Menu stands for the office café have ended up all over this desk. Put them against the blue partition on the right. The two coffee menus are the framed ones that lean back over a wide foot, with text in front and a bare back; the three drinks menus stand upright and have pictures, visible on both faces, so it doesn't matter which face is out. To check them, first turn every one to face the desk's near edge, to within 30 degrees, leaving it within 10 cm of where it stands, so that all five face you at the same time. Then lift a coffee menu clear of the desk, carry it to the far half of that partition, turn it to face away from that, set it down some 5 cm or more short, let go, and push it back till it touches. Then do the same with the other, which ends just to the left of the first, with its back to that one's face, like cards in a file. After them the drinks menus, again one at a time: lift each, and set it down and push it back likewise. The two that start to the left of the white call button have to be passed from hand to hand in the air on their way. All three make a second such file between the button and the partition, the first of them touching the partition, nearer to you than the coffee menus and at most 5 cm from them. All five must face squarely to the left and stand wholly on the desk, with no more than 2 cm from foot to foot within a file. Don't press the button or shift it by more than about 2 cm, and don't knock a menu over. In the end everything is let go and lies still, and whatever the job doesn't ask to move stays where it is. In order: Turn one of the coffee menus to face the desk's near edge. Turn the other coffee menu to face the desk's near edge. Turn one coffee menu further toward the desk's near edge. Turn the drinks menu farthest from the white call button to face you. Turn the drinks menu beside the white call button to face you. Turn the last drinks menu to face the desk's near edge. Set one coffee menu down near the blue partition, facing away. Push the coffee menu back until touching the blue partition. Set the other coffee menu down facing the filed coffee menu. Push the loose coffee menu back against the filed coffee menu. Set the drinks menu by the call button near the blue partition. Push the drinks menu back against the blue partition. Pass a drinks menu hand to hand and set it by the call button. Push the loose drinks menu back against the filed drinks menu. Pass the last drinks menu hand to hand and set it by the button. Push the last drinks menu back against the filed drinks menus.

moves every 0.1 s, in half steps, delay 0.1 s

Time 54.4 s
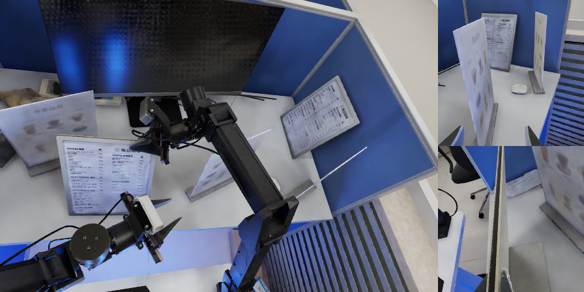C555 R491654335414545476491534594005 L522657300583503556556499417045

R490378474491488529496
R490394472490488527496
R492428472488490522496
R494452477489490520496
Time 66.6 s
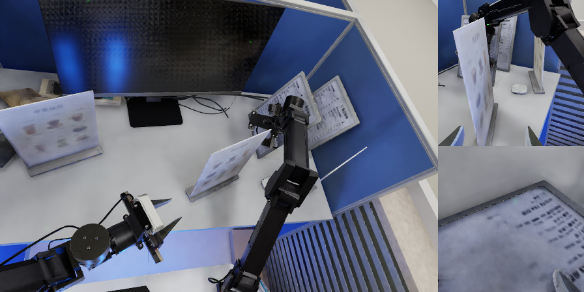C555 R614700406507587549504451587087 L522657300583503556556499417045

R581512491493512481500
R565514488493512483500
R553512488493510483500
R552510490493510483500
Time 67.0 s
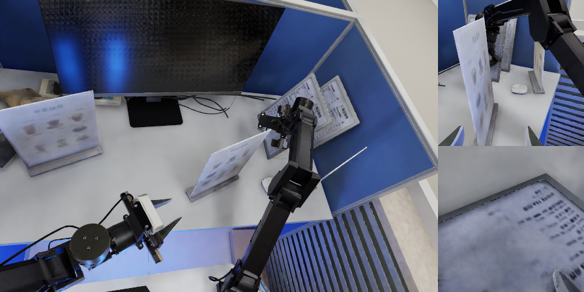C555 R623700406513587548504451587087 L522657300583503556556499417045

R555508489493512483500
R559508485493514483500
R559508483493514481500
R567508484493516479500
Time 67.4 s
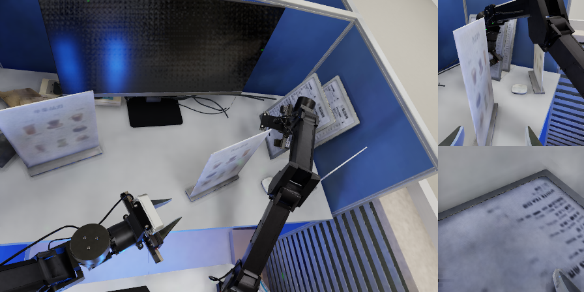C555 R625700407516586548503451587087 L522657300583503556556499417045

R565508484493518479500
R565508484493516479500
R549510486494512485500
R531512487495510491500
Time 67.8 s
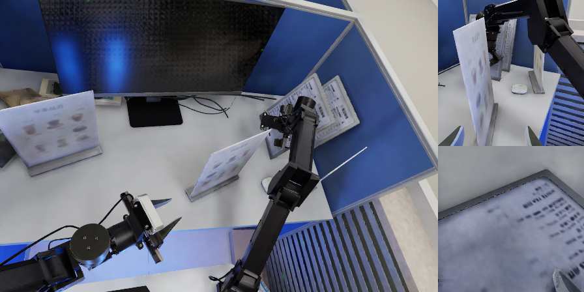C555 R625700407516587547503452587087 L522657300583503556556499417045

R512508486495506495500
R496502485496504499500
R474464484496502501500
R456428487497500504500
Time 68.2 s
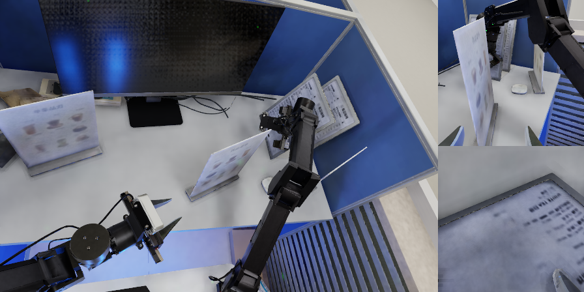C555 R623700405514588546505453588087 L522657300583503556556499417045

R467414477501516506500
R487424466505530509500
R519432444508554513493
R535434431512570516493
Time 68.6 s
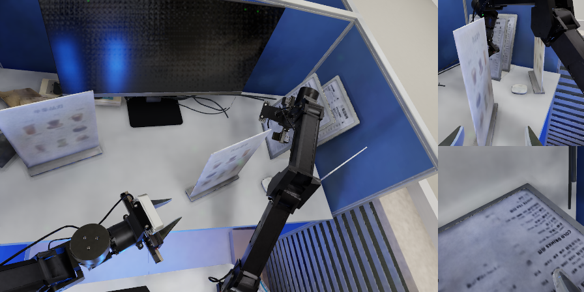C555 R617684401512587548520451584085 L522657300583503556556499417045

R541426423518582517490
R538424425521584518494
R535426423525584518492
R535430419527584519494
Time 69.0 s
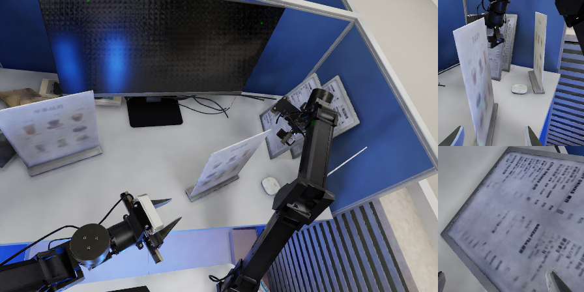C555 R621669387524583550562448558074 L522657300583503556556499417045

R538430417532582517491
R538430417536582516494
R538432417540580517492
R538432417542578515494
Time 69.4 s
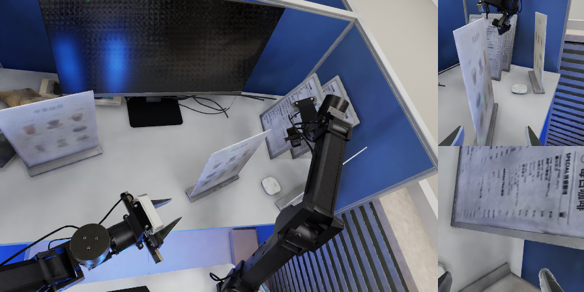C555 R625655372537576553586451511064 L522657300583503556556499417045

R540434415544578515492
R542438416546576514495
R543446412549574512492
R543450412551574510494
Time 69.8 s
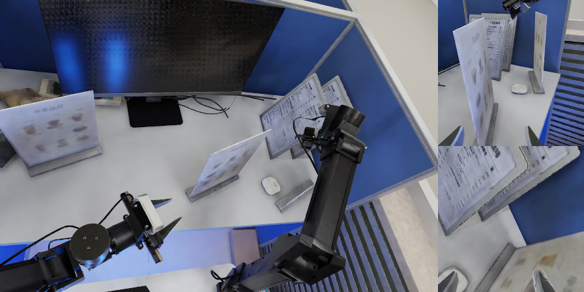C555 R629643356552566554585465460055 L522657300583503556556499417045

R540456413551572510493
R540464415551568508495
R533478432540554504496
R528486450530542501500
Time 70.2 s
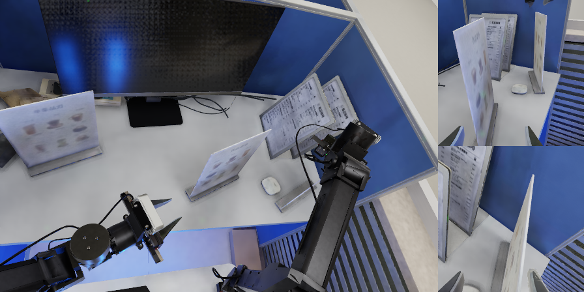C555 R633636342567555550565489425048 L522657300583503556556499417045

R521494473514526498500
R517498484505516497500
R516500490501510496500
R514500490499510496500
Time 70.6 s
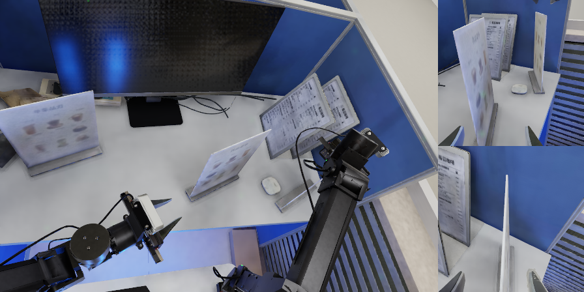C555 R634636339570553549559496419047 L522657300583503556556499417045

R513500492499508496500
R513500492497508495500
R513500492497508493500
R511500492497508493500
R513500492497508495500
R513500492497508495500
R513500492497508495500
R513500492497508495500
R513500494497508495500
R511502494497508495500
R511502492497508495500
R513502492497508495500
R513502492497508495500
R511502492497508495500
R511502492497508495500
R511502492497508495500
R511502492497508495500
R511502492497508495500
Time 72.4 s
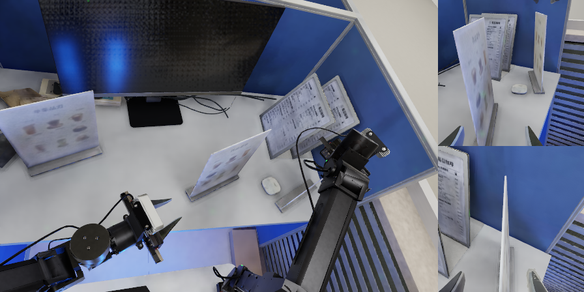C555 R635635339571552548558496419047 L522657300583503556556499417045

R511502494499506496500
R507502497
R504500501
R504498499
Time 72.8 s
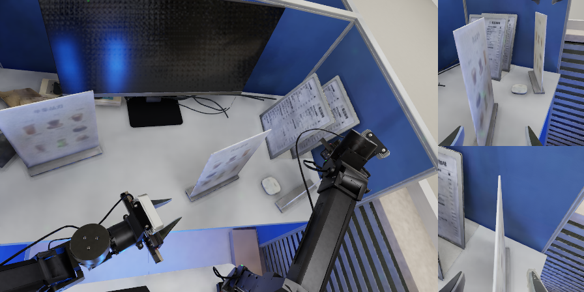C555 R636636338572552546557495418047 L522657300583503556556499417045

R504496499
R504518501
R506540501
R506558499
R504560499
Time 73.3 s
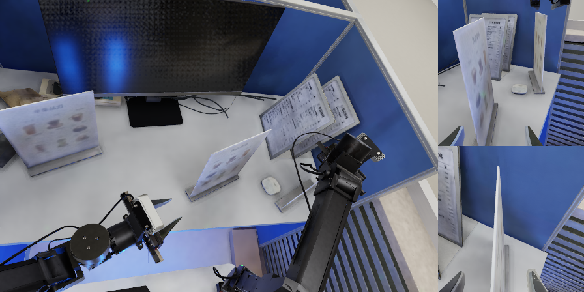C555 R636644338572553545557494418047 L522657300583503556556499417045

R504550499
R506538499
R504516501503500496460
R504500501503500496460
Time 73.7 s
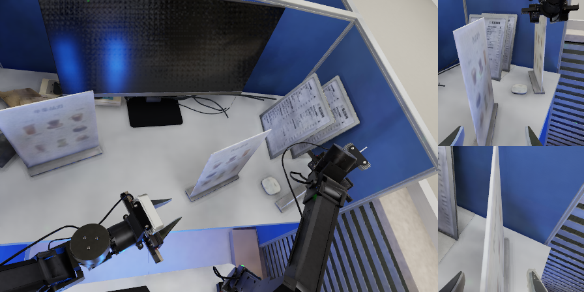C555 R636653338572552546557494418034 L522657300583503556556499417045

R504494501502500498467
R502496500500502498487
R504498499
R505496497
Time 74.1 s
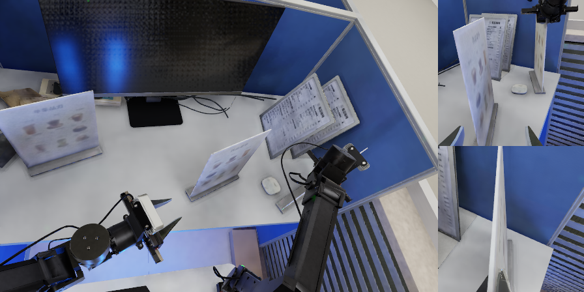C555 R636652338572552547557495418003 L522657300583503556556499417045

R505496497
R509480497503504494498
R512462498505506493498
R512434498506506491498
R512408498508506491498
R512408498508506489498
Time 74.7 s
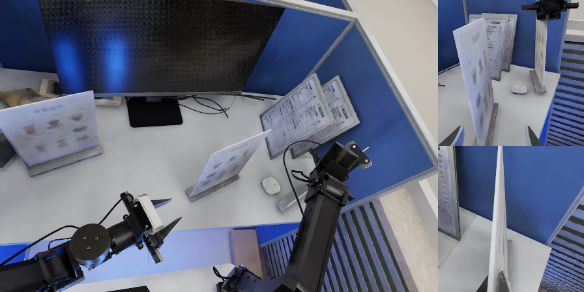C555 R636646338572552546557495418003 L522657300583503556556499417045

R512426498508504491498
R511460496503504492498
R509474497503504494498
R508476499505504493498
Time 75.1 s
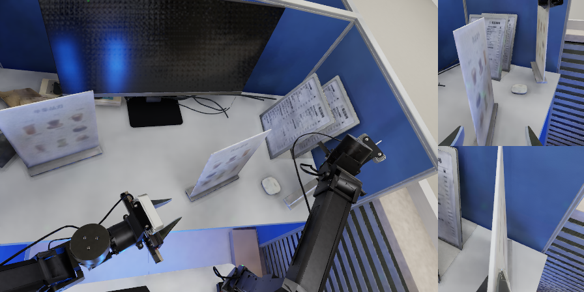C555 R636640338573551546556495417003 L522657300583503556556499417045

R508472501507502493498
R508472501508502491498
R508472501508502491498
R508472501508502491498
R508472501508504491498
R508470501508504491498
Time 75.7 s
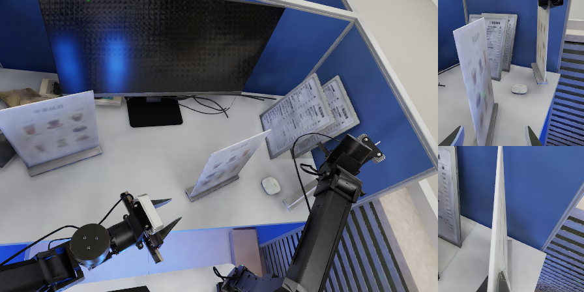C555 R636640338573551546556494417003 L522657300583503556556499417045

R508474501507504493498
R508476501507502493498
R506476501507502493498
R506478501507502495498
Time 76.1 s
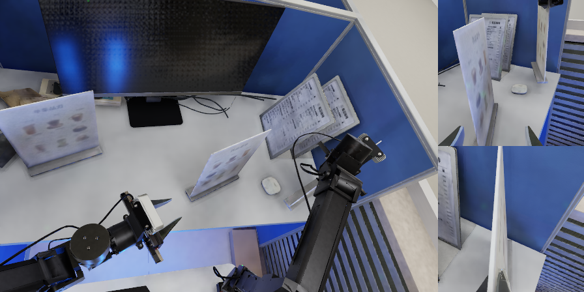C555 R637639338573551546556494417003 L522657300583503556556499417045

R506478501507502495498
R506480501505502495498
R506480501505502495498
R506480501505502495498
R506480501505502495498
R506480501505502495498
R506484501505502495498
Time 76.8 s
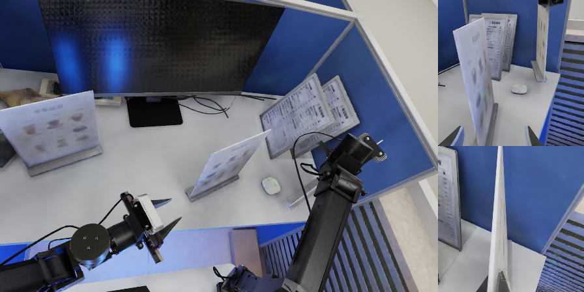C555 R637638338574550546556495417003 L522657300583503556556499417045

R504488501
R504492499
R502496498
R502496498
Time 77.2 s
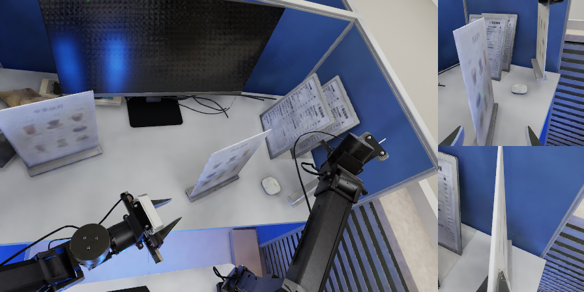C555 R637637338574548546555495417003 L522657300583503556556499417045

R500496500
R500496500
R500504500500490502498 L509496520
R502512502495478505498 L516494539
R509508508497460506498 L529490570498502502500
R512504512500446502498 L538490591496504501500
R518498515502438500498 L539492597494506499500
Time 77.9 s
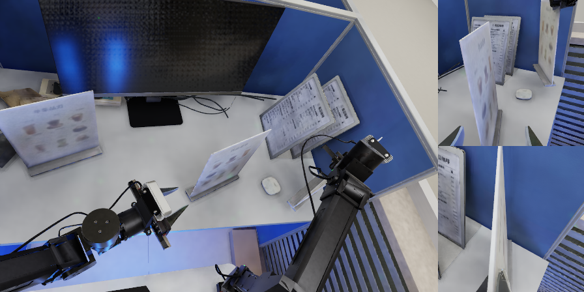C555 R641639337563552557569496428003 L527654312583503556556499417045

R519494517502434498498 L538494593494508497500
R519494517504432499498 L529496570494506497500
R516496513504432499498 L523496548494506497500
R511498508504432501498 L513498520
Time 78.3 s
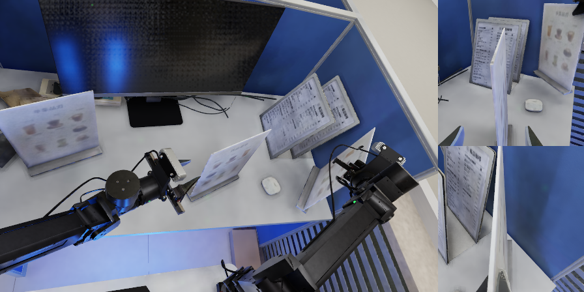C555 R648639338540551576589496455003 L532653327584503554554496416045

R503500505505430505498 L505502507
R499504506507428505498
R497508508509428508498
R493518519511436508498
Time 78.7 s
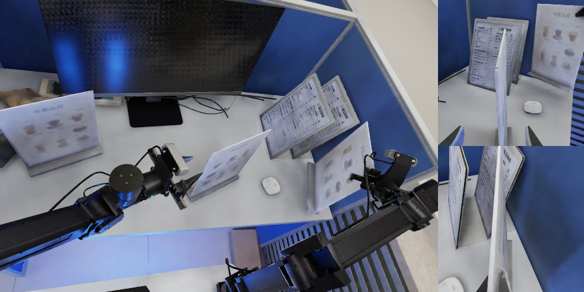C555 R655640338510551585599495491003 L533653328585503553553495416045

R488524526513444510498
R480528523514460512498
R475526516514474512498
R472520510512486514498
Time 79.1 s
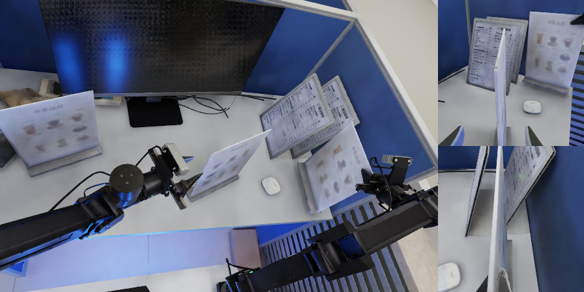C555 R658648341492552585599496512003 L533653328585503553553494415045

R476518508510490514498
R477518504506494513498
R480518501502496512498
R480510501502496512540
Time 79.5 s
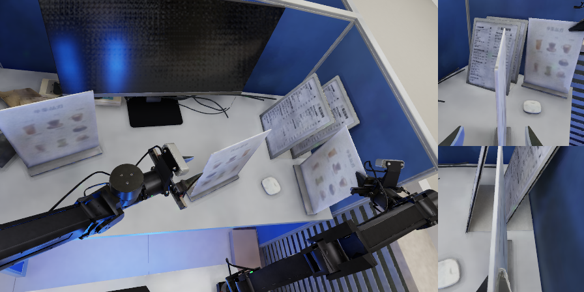C555 R658652341491552585599496513003 L533653328585503553553494415045

R480508499502498512540
R480508499502498512533
R480506499500498514514
R480506499500496514500
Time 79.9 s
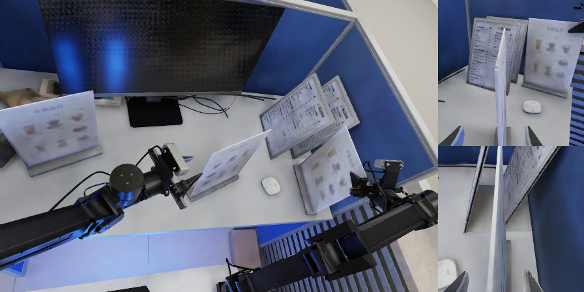C555 R658652341492551586599494513045 L533653328585503553553494415045

R480508499499496516500
R480510499499498516500
R480512499501498516500
R480512499501498516500
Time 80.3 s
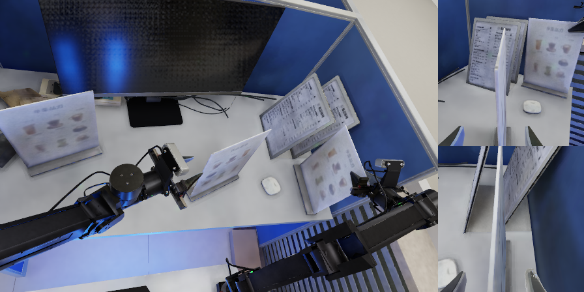C555 R658652341492551585599494513045 L533653328585503553553494415045

R478508498501498516500
R478482500502498514500
R478456500502496514500
R474436500499498516500
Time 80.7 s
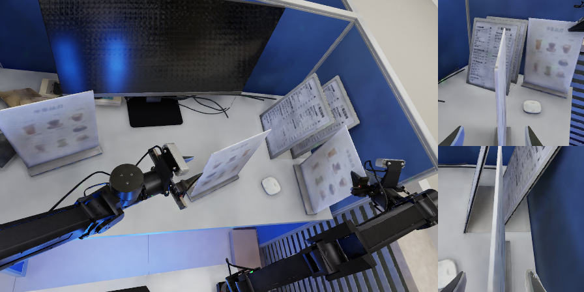C555 R658647341493551586599492513045 L533653328585503553553494415045

R470436497497498520500
R450460496489508520500
R430486497479516519500
R409528502467534517500
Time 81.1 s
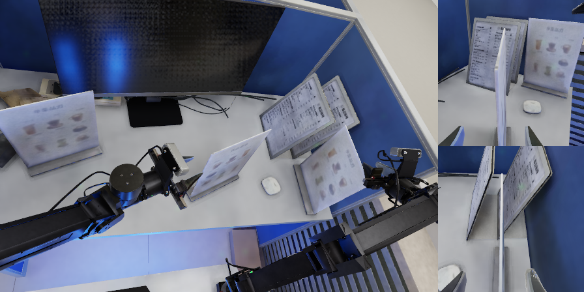C555 R653636341497556583599493508045 L533653328585503553553494415045

R398554502459548516500
R418594507457562517500
R440622511459570518500
R469642517469578515500
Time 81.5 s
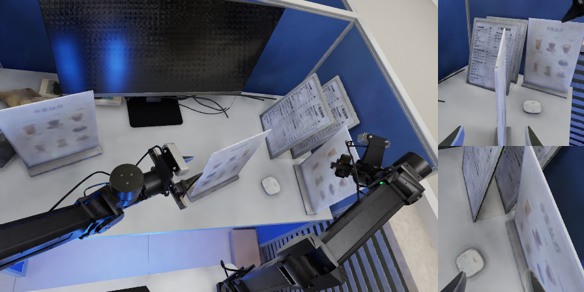C555 R637649343520575563597493477045 L533653328585503553553494415045

R484644522478582509500
R502636527493586503505
R510634528504586501505
R512634524512586498500
